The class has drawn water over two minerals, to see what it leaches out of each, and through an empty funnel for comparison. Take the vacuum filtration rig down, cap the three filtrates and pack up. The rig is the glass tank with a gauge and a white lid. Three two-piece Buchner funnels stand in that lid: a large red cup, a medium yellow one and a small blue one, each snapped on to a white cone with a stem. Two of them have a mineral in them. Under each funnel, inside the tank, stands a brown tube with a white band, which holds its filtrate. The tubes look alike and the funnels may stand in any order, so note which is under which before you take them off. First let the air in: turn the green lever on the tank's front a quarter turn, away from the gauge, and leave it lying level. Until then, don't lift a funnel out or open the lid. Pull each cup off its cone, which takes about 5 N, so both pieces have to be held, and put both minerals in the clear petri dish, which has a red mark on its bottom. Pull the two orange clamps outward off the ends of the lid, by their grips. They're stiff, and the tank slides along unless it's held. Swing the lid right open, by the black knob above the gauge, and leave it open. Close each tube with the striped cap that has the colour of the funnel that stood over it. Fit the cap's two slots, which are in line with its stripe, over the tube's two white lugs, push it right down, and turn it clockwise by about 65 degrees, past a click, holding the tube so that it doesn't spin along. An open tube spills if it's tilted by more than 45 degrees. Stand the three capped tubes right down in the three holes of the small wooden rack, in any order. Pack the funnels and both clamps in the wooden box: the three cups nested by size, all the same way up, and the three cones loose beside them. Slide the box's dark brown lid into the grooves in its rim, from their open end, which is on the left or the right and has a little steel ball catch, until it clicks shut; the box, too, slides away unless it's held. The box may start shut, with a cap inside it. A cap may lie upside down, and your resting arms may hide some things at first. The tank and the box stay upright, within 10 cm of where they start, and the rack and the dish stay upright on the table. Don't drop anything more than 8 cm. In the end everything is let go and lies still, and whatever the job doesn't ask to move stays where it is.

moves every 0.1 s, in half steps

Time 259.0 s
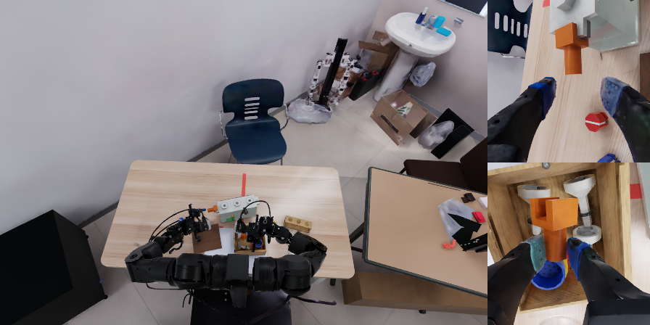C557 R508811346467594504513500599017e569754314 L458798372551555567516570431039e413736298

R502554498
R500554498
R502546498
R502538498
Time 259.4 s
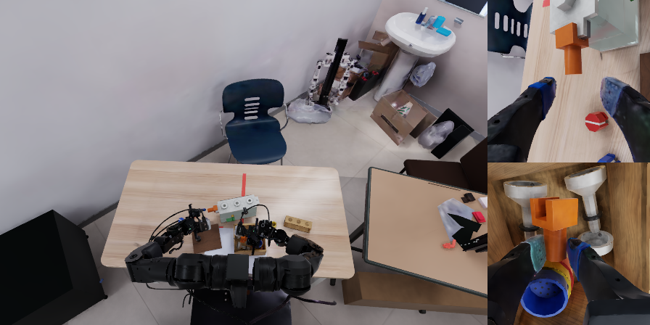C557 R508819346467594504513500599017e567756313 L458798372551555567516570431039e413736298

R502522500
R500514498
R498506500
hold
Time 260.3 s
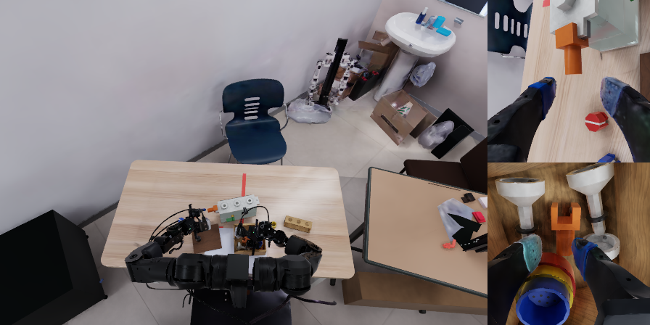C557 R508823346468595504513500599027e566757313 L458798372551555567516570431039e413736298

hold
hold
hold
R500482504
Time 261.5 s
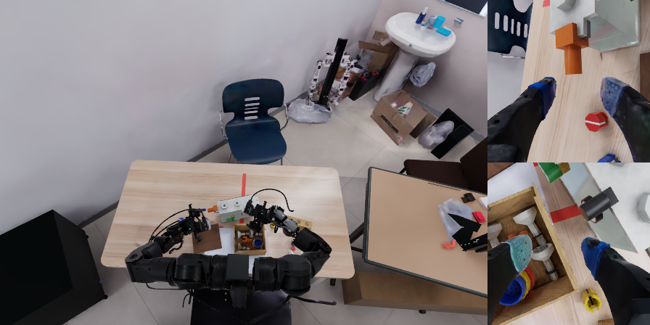C557 R509798367447581523537498593045e572751315 L458798372551555567516570431039e413736298

R520446629514536533500
R517460605509528524500
R510470580507518518500
R506486542502510508500
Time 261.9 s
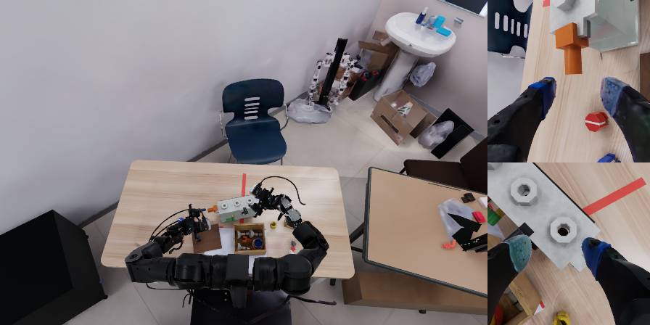C557 R511791385440571537553500585046e569750319 L458798372551555567516570431039e413736298

R505494518
R500496504
R500496502
R500496502
R500496502
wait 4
R496510502 L506506508
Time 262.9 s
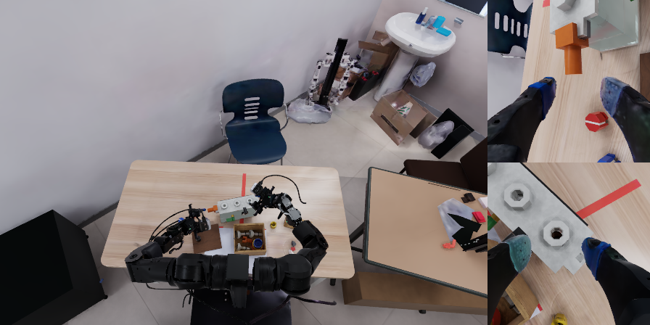C557 R511791387440571538554500584046e568750320 L458798372551554567515571431039e413737299

R492520502 L511510516
R486536505 L521518527
R484546507 L526524537
R488540501 L526524535
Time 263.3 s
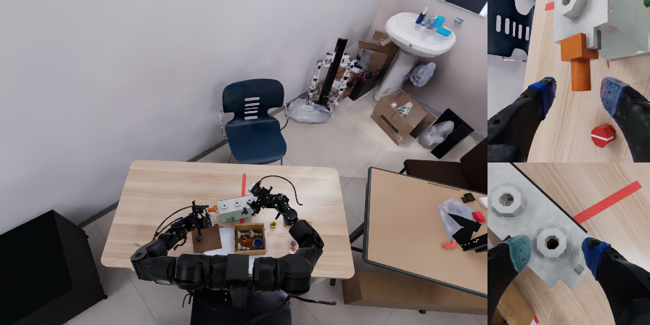C557 R509796389440570539555500584046e566752321 L462800378551553567516571432039e416741301

R494526498 L521522529
R498514498500498500460 L511516514
R498508496500498500460e504490508 L504508506
R500506498500500498468e506490508 L500504500500498502460
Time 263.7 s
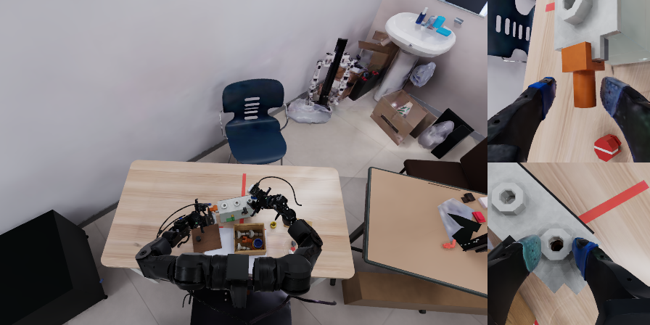C557 R508797389439569538553500585028e565752322 L464802380551553568516571432039e418744304

R500506498498500498473 L502504498500498502460
R502506498498500498473 L504506498498500500474
R502506498500500498473 L504504498498500498483
R502504498 L502502500500500500483
R502504498 L502502500500500500483
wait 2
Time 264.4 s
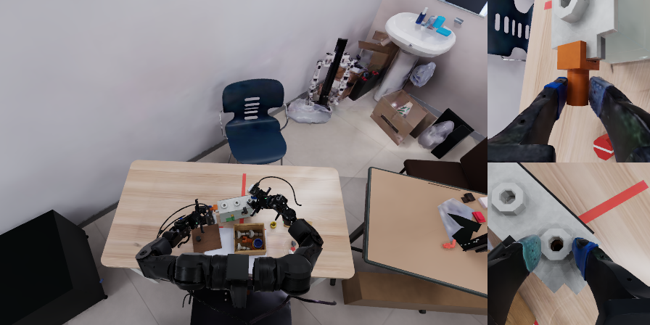C557 R508797389439569539554500584028e565751322 L463802381550554568516571432018e418744304

hold
L500500498
L480498495
L458498492
L431500485
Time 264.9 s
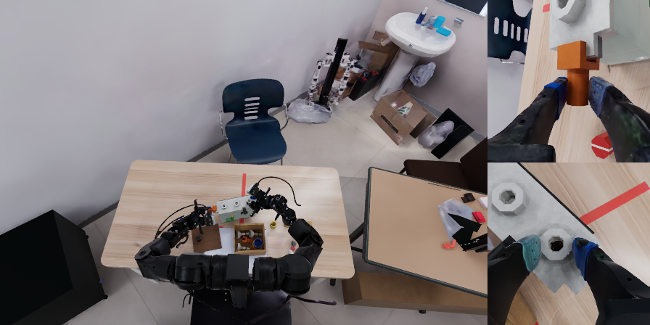C557 R507797388438569538552500585028e565751322 L462802379554553566515571431018e418744303

L407502482
R512502507 L405500490500492506490
R523504511500506496490e510488506 L406502500500488510490
R533506515500508494490e512486505 L416502508503486514490
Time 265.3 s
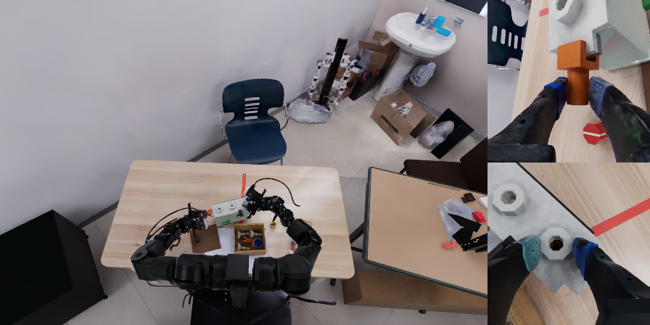C557 R502797385435567534549503587028e564751323 L457802375559551563515569430018e416741301

R539508518500510490490 L425502513503484514490
R539506520500510490490 L443500513501486512490
R523504511500506494490 L490500498
R512504503 L496500498
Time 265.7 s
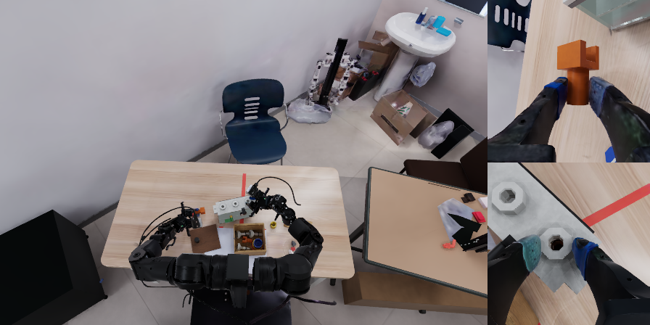C557 R506798388438569537552501585028e565750323 L448803377551554567516571431018e415739300

R508504502 L492500498
R506504502 L494500498
R504502502 L494500498
R504502502
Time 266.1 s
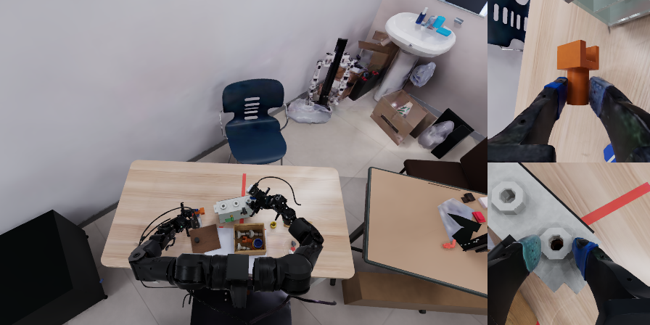C557 R507798388439570537552501585028e566750323 L448803376550554567516571431018e414739300

hold
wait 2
R502502500500500500514
R502500500500500500513
R500500500500500500511
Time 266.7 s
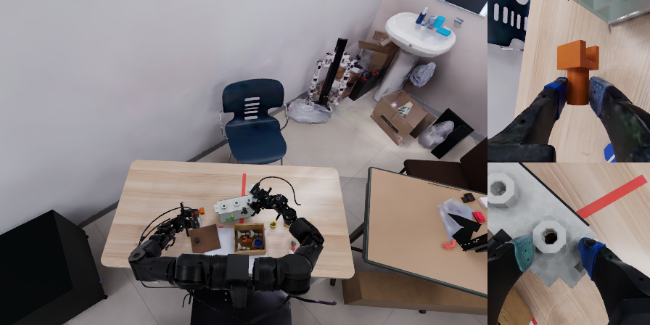C557 R509799389441571539554499584039e566749323 L447803376550554567516571431018e414739300

R486492497500496506500
R484492495500496506500
R486492495
R486494497
R490490496
R494484496
R504474490506500502500
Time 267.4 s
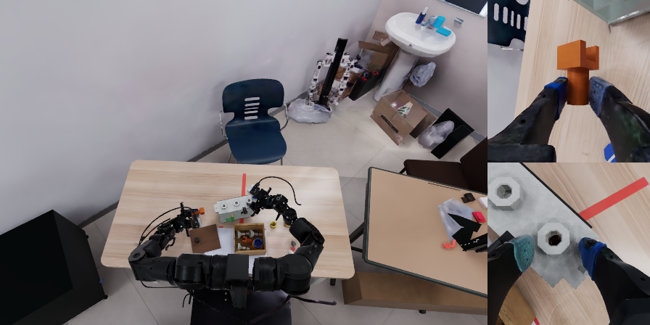C557 R509797388440570538554499584040e567749322 L447803376550554567516571431017e414739300

R513468483510502500500
R522478461532506495500
R523488443552508492500
R512512417558506491500
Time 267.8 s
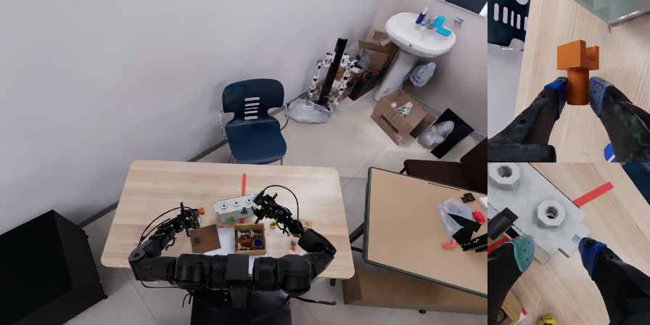C557 R515794384447563557559479578040e576749313 L447803376550554567516571431017e414739300

R498522410558504491500
R470528421558506491500
R453526438558508491500
R440514467542506496500
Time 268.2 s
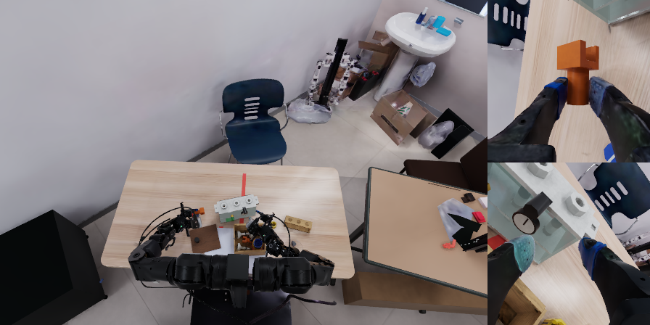C557 R511798370457533584560441554040e574756300 L447803376550554567516571431017e414739300

R445508486526504497500
R470496503516502499500e465526486
R488500503e483514485
hold
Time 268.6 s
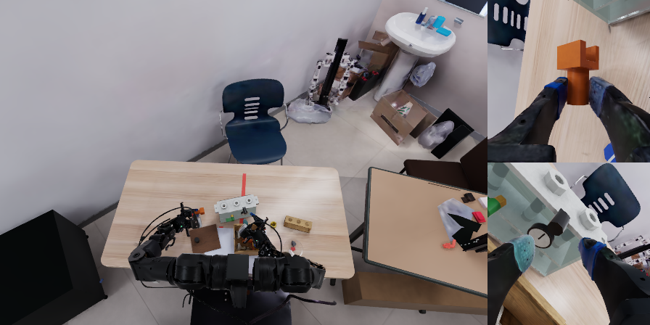C557 R506799369459526588560435547040e568761297 L447803376550554567516571431017e414739300

hold
R496496500
R496496500
R496496500
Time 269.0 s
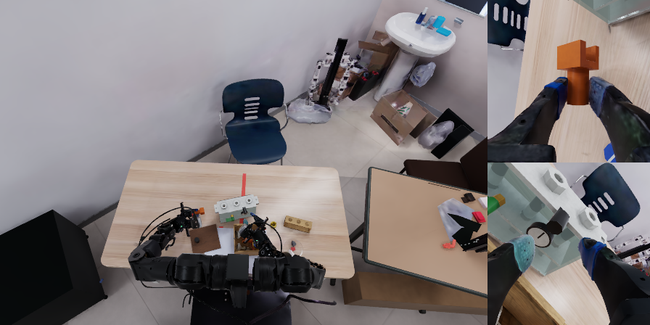C557 R507799369459526588560435547040e568761297 L447803376550554567516571431017e414739300

R498498500
hold
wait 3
R494500510
R491500522
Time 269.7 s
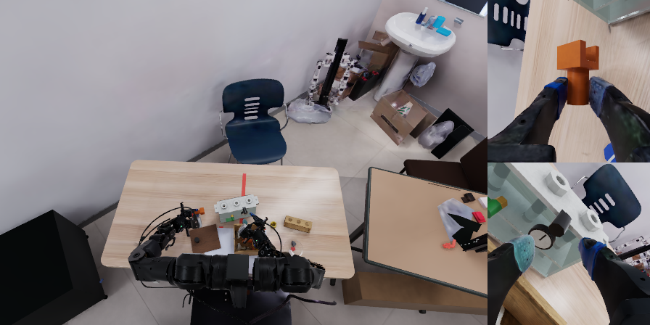C557 R505799370458526587560436548040e567761298 L447803376550554567516571431017e414739300

R488502537
R488504547
R491504532502500500486e474512507
R497502518502500500486e484508495
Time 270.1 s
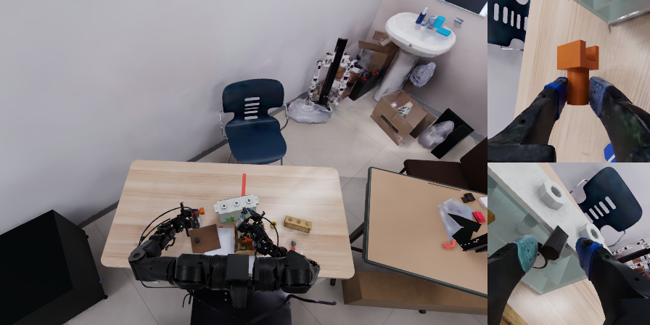C557 R503799376458525587560436548035e563763301 L447803376550554567516571431017e414739300

R508490508492498502492
R510480506484494505500
R509456516478494509500
R503442526473492513500
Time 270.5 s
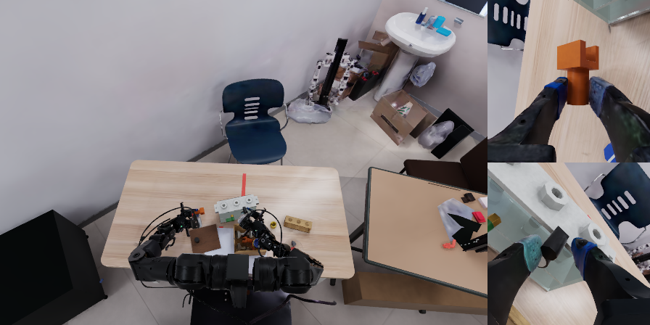C557 R503796376451536579560447561026e566761302 L447803376550554567516571431017e414739300

R498434536473492513500
R498436544474492511500
R496446550472494509500
R497452556472496507500
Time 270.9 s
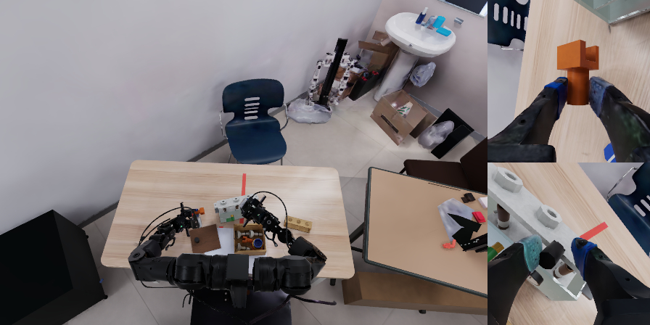C557 R500786383442549565558468575026e567757310 L447803376550554567516571431017e414739300

R495462564472500503500
R493472564470500501500
R493484566470500499500
R493490566470500497500
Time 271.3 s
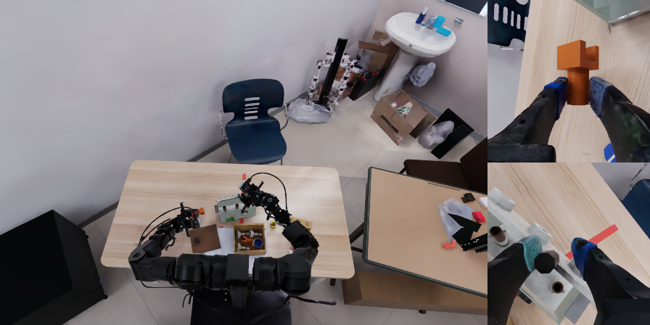C557 R497782394440560552557487581027e560753323 L447803376550554567516571431018e414739300

R493504564470502495500
R493510560470502495500
R498512540480502495500
R503508526488502495500
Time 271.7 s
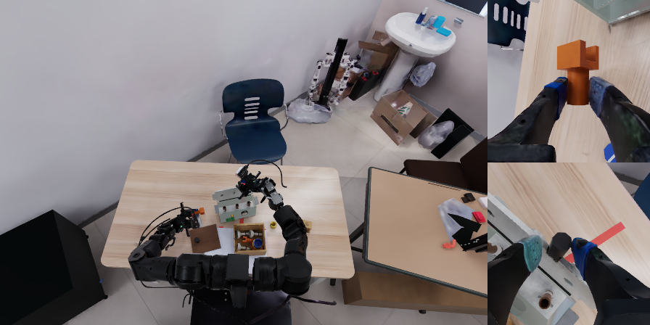C557 R495783403441569541557499582027e550746333 L447803376550554567516571431018e414739300

R502504510
R502502504
R504498500500500500514 L515500475494500500490
R504496500500500500514 L532502451488500501490
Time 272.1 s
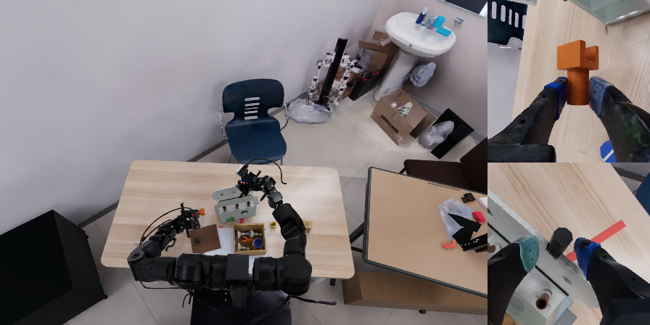C557 R495784404441570540557500582035e550745334 L449803374549556566516569430018e414738299

R516474491500502500508 L564504419476498497490
R531456483 L586506402466496496490
R549464474498504494500e559496485 L616506409458498494490
R558486461493504488500e561496481 L629506424454498494490
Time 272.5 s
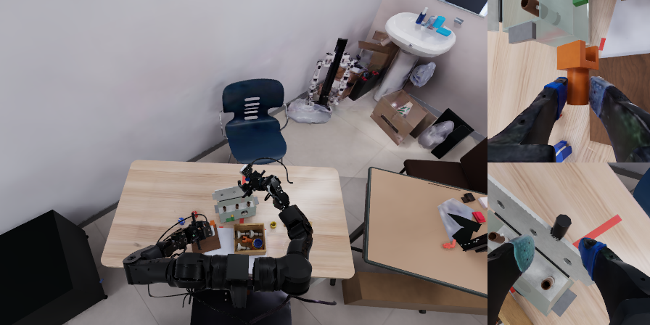C557 R500777401441570540558502582040e555745332 L461804360546569556520554418018e412734296

R576538445485502477500 L642498460454498492490
R581574436479504471500 L649494485454498490490
R589596432475506467500 L651488511456494492490
R591594432477506469500 L649488519456494492490
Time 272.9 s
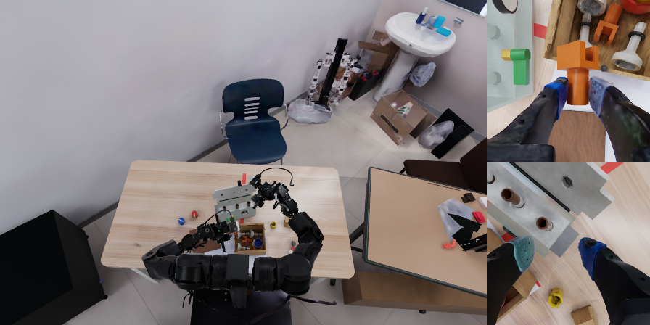C557 R517790388458586530560501580040e565747326 L491806352547584526527515405018e425751306

R589588434477506469500 L647490519454494492490
R589592432475508467500 L643492516450494494490e638548580
R581594430475508467500 L608492507462496496490e609528555
R579598426472508465500 L574492503476498495490
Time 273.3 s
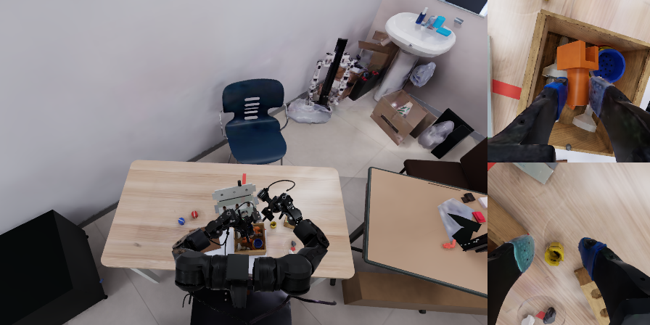C557 R533808376478596517564501577040e570749320 L515805352549587501529485406018e446760318

R559584437477506471500 L530496505490498498490
R540566450481506477500 L512498505
R519534475491504488500 L504496504
R506512490496500494500 L502496504
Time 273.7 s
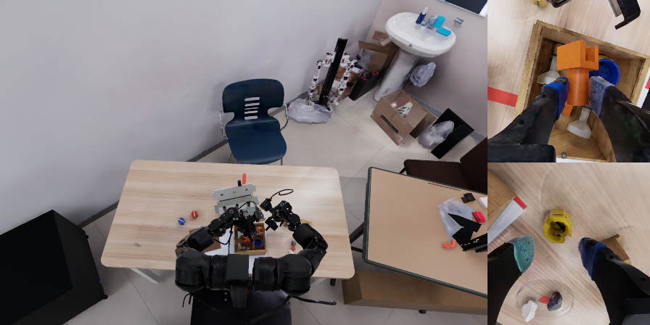C557 R540818368491599508566501575040e569751318 L517805352549587499530482406018e449760320

R504502500 L504496504
L502496504
L504496504
L502498502
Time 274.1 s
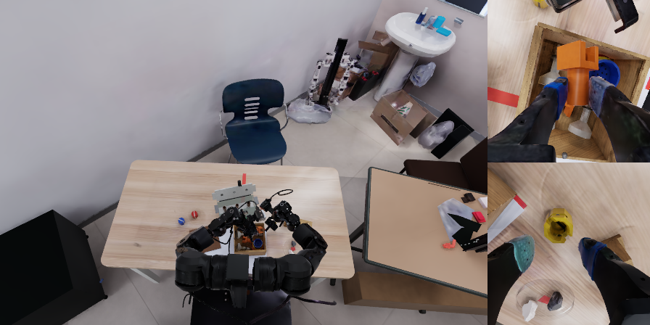C557 R540819368491599507566501575040e569751318 L517805353549587499530482406018e449760320

hold
hold
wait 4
L500502502
L500512504
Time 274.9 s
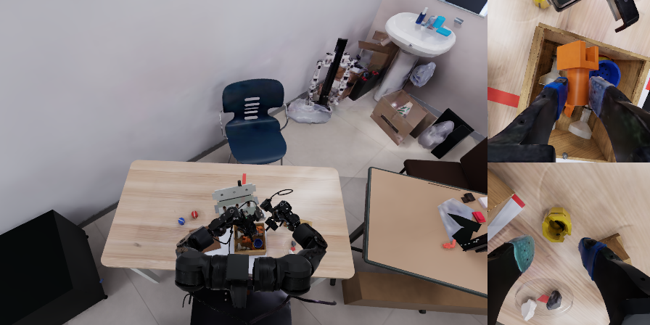C557 R540819368492599507566500575040e569751319 L517805353549587499530482407018e449760320

L500520504
L502538502
L502554498
L500556494
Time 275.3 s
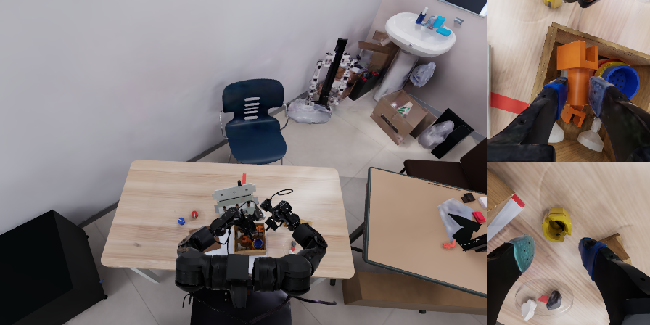C557 R540819368492599507566500575040e569751319 L517810356550587501531483407018e450761320

L499550488
L502534490
L502522490
L502512492
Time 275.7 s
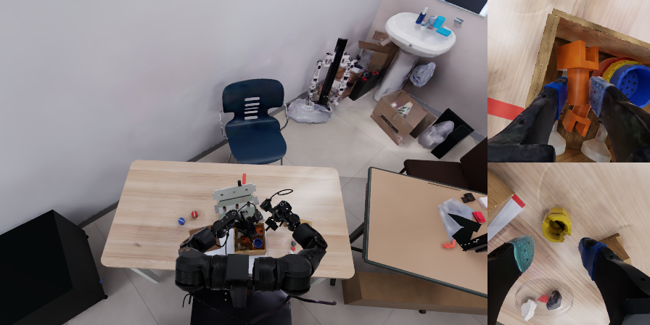C557 R540819368492599507566500575040e569751319 L517817355549587501532483407018e452761319

L502506492
L502504492
L502504492
L502504492
L502504494
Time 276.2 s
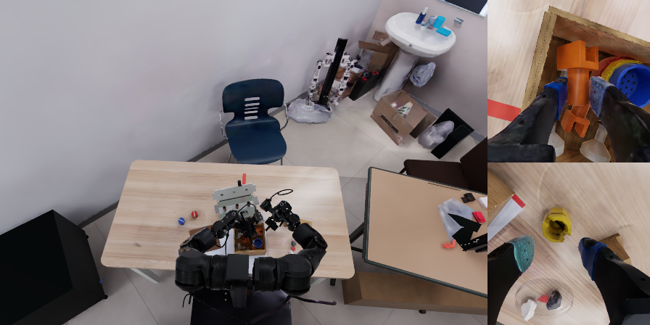C557 R540819368492599507566500575040e569751319 L517817355549587500531482407018e452761319

L502502496
hold
hold
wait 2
R500510500500502502500 L500500500502500500514
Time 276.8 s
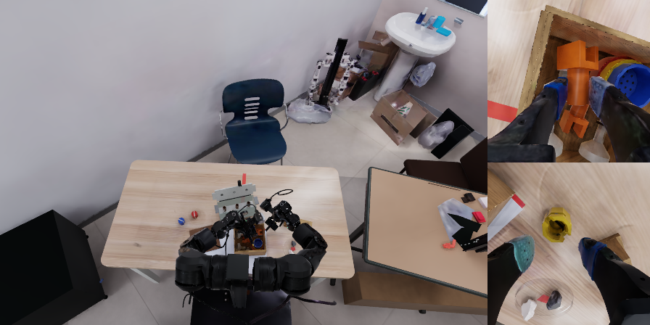C557 R540819368492599507567500575040e568751319 L517818354549587500531482407018e452762319

R498520502500504502500 L500500500502500500511
R498536500 L498484500500500500509
R498548496 L496468502
R500542492 L480442509500494504500
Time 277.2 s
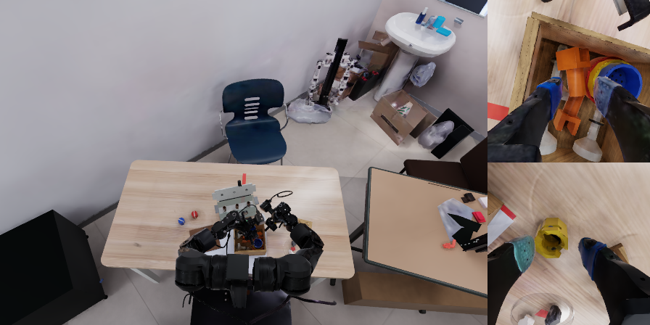C557 R540824369492599509568499573040e566752319 L518815353550587498529482406028e452762319

R502530492 L463426518502490508500
R500514496 L430422541507482514500
R500506496 L404430556509476520500
R498502496500500500461 L387446573507472524500
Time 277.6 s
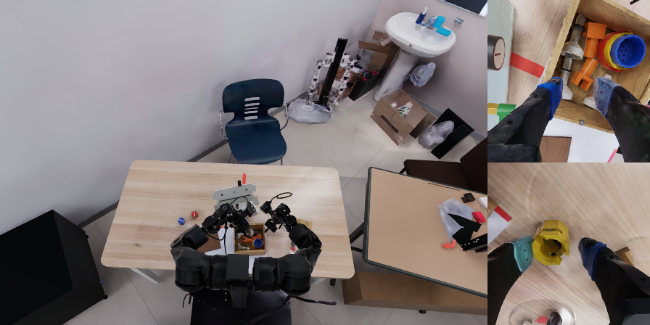C557 R540827368493599508569500573040e565753320 L506803357541591504541485410028e444758320

R498502496500500500461 L392454581507472522500
R500500496500500502473 L394466593507472522500e464448536
R500496496498502502473 L394478599505472522500e472446541
R500482498502504504472 L412486586507478520500
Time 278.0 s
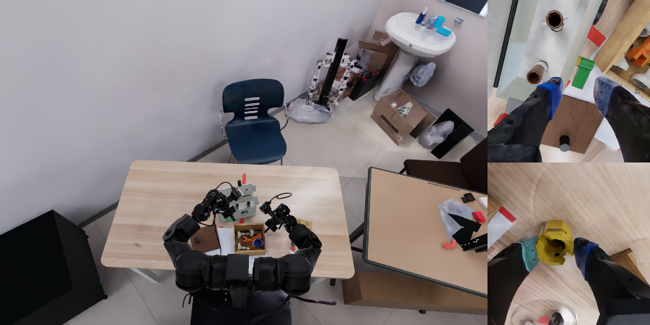C557 R540827368492599507568500573029e566753318 L485797375525596513559496420028e438750326

R502468500506504506490 L439492567507484512500
R502472502527506521490 L470496535502494506500
R498482502544508536490 L485496517
R503496488548510542490 L498494506e492482508
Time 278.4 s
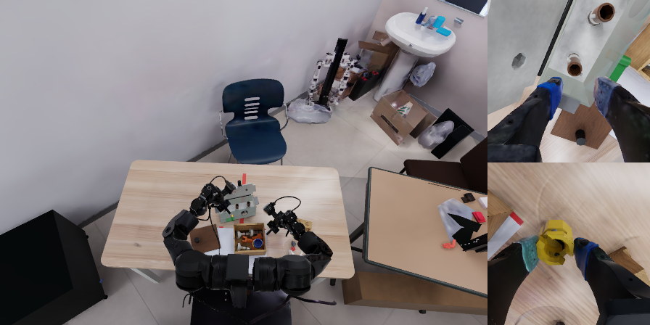C557 R539823368474592528571498570029e574753310 L479796381521597515563498422028e438747329

R503496488550512546490 L500496504e490482508
R502496490552512548490 L492494506
R507498488552512546490 L494496506
R509504488550512544490
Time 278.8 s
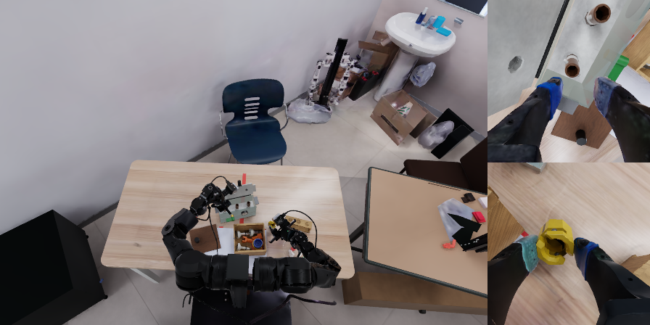C557 R537821367451566558576499565029e579753298 L479796381521597515562499421028e437746329

R509506488546512542490
R504516492529508529490 Le490484506
R506526496513506513490 Le490482506
R508522502506502504490
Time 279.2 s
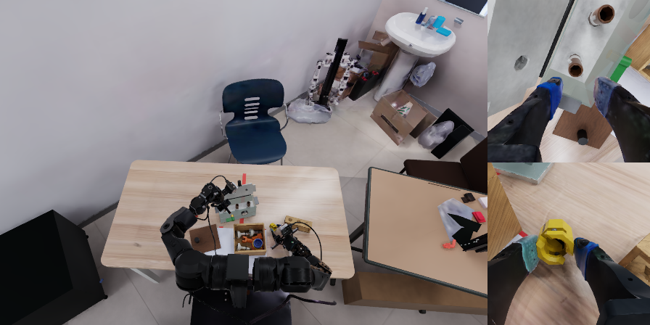C557 R539824365445539574580501560029e572759296 L479796382520597516562500422028e436744330

R502514506
R502506504
R500500504
hold
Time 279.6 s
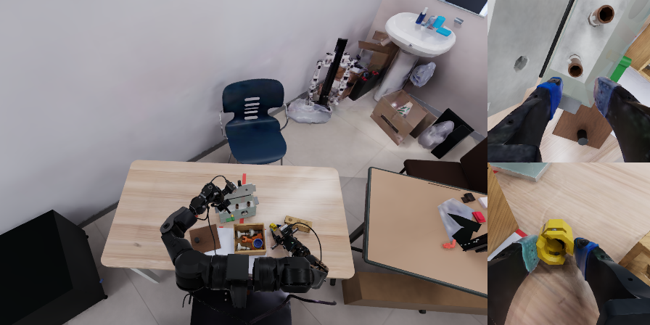C557 R539825366445538574580500560029e570760298 L479796382520597516562500422028e436743330

hold
hold
hold
R500500502500500498515 L502508500504506496500
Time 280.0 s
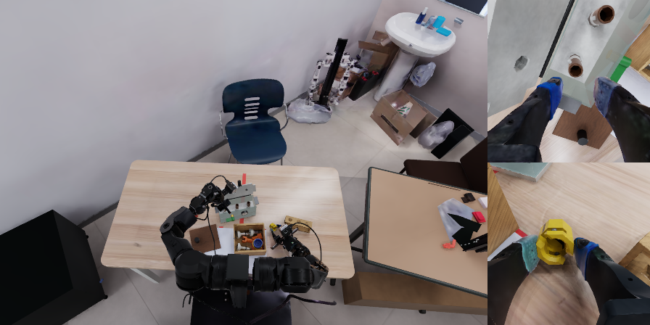C557 R539825366445538574580500560029e570760298 L479796382520597516562500422028e436743330

R500500502500500498515 L502518502508514492500
R502500500500500500514 L500538498508516492500
R502496500 L500556492504514494500
R504480502498502498500 L500552490498508496500
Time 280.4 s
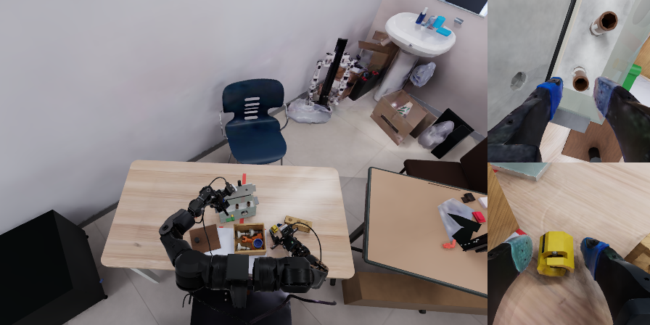C557 R539825366444539573580500560043e571759297 L480801383529594520555501416027e435745329

R504468502 L500540490
R504468498481502487500 L502522494
R504478496465500476500 L502512496
R500476498455498470500 L504506496500500500472
